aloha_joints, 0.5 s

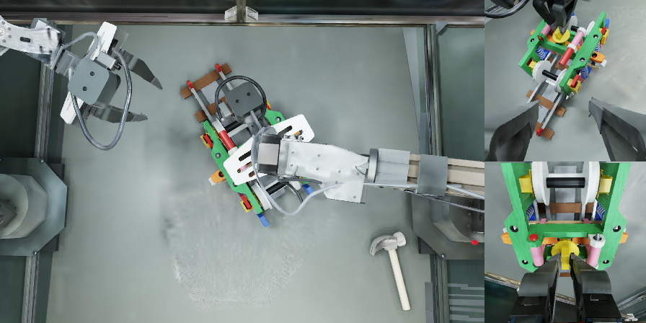R joints -10 11 4 -13 64 54, 107 -36 141, 22 15 -96, -53 85 1, 9. L joints 51 -15 25 -45 66 95, 169 149 242, -20 -67 -71, -87 46 -19, 45. Camera -4 0 845, 13 -1 -99, 1 -100 1
[0.887, -0.262, 0.438, -0.782, 1.157, 1.664, 0.67, -0.167, 0.185, 0.075, -0.228, 1.120, 0.948, 0.14]

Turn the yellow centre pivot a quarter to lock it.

[0.887, -0.262, 0.438, -0.782, 1.157, 1.664, 0.68, -0.166, 0.187, 0.070, -0.230, 1.129, 0.947, 0.36]
